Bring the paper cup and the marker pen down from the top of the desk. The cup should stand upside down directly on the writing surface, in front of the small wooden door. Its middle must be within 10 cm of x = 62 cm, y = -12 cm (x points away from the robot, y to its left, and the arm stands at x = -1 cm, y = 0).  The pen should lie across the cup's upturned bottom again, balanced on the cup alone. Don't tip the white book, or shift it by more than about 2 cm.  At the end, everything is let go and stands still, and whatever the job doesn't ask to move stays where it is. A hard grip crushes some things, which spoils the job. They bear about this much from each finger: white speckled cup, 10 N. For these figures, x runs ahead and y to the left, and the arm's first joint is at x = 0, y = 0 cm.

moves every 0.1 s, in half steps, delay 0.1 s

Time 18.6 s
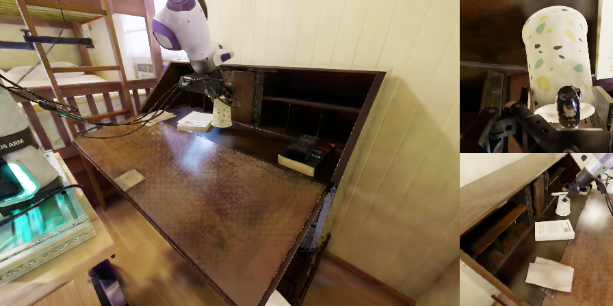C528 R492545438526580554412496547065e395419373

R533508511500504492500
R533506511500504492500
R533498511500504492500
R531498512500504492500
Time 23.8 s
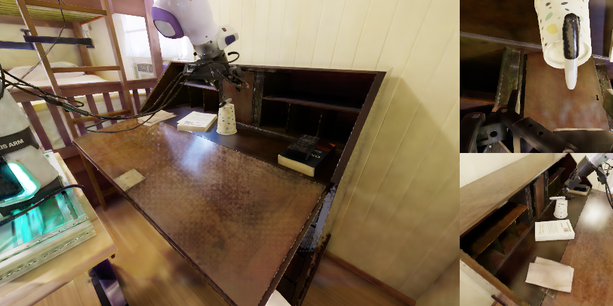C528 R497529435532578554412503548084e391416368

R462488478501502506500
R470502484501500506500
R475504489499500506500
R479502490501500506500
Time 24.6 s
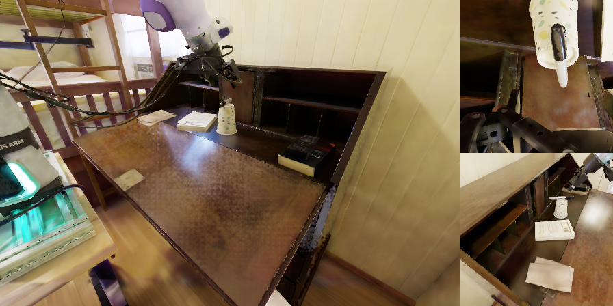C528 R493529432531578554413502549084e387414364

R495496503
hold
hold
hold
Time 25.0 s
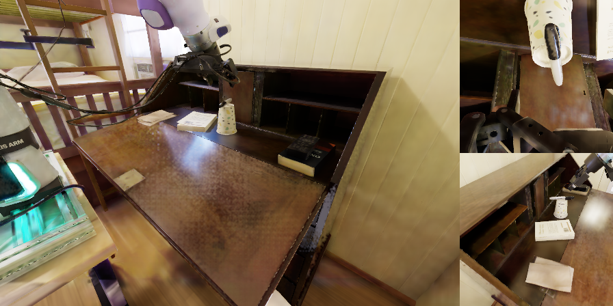C528 R492528432530578555412500548084e386413363

hold
hold
hold
hold
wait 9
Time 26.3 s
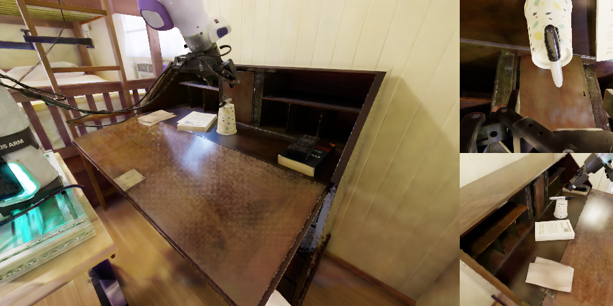C528 R492528432530578554412500548084e386413363

R504498501
hold
hold
hold
hold
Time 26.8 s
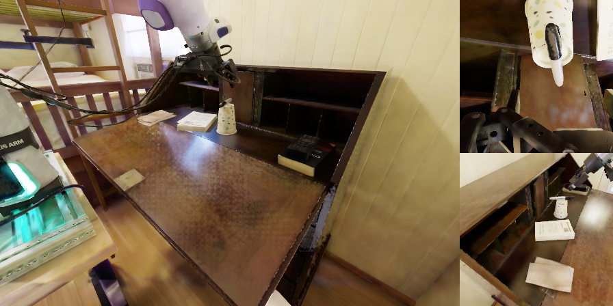C528 R492528433530578555412500548084e386413363

hold
hold
hold
hold
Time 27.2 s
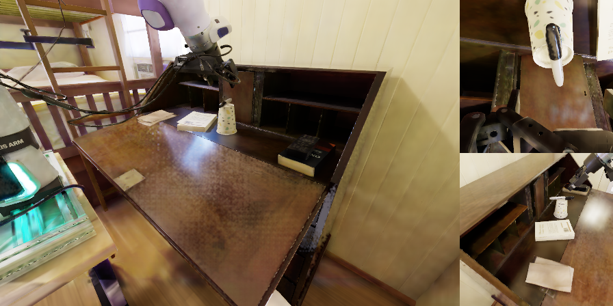C528 R492528432530578555412500548084e386413363

hold
hold
hold
hold
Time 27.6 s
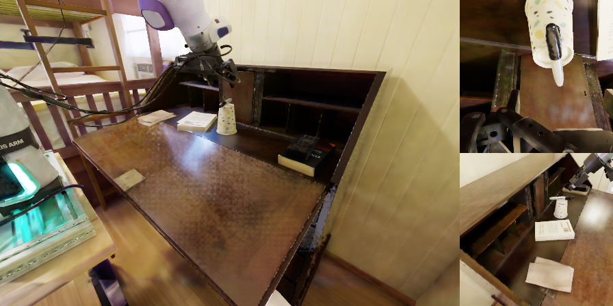C528 R492528432530578555412500548084e386413363

hold
hold
hold
hold
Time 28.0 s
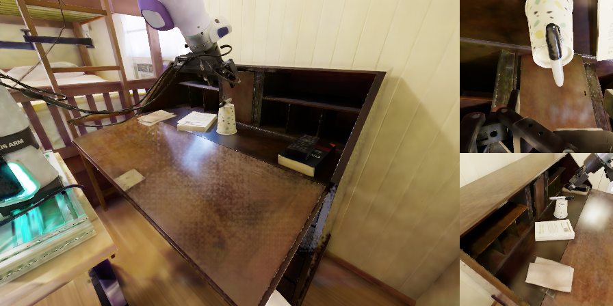C528 R492528432530578555412500548084e386413363

done
